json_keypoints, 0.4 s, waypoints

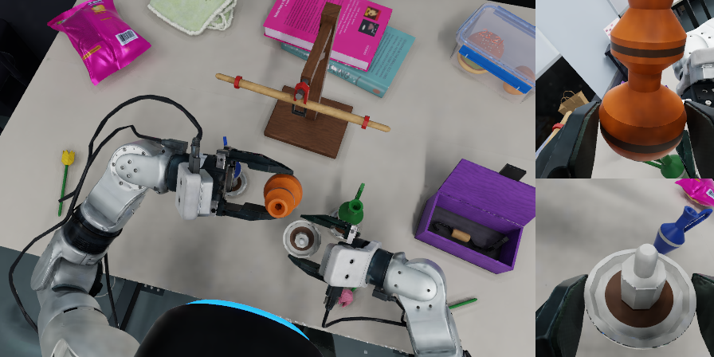R 224 -24 131, 18 93 -32, 92 -4 38, 56. L 241 15 261, 4 -100 1, -82 -4 -58, 46. Camera 88 -9 693, 36 9 -93, 25 -97 0
{"right": {"points": [202.4, -135.9, 169.4, 188.9, -22.7, 116.1, 258.8, -26.0, 145.1]}, "left": {"points": [235.5, 135.2, 259.7, 213.7, 13.9, 242.5, 267.3, 16.7, 280.4]}}

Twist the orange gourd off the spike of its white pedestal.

{"right": {"points": [185.4, -110.8, 126.4, 179.9, 3.0, 78.1, 238.0, -4.9, 90.2]}, "left": {"points": [235.1, 135.3, 260.3, 219.0, 14.3, 246.8, 261.4, 16.5, 276.9]}}
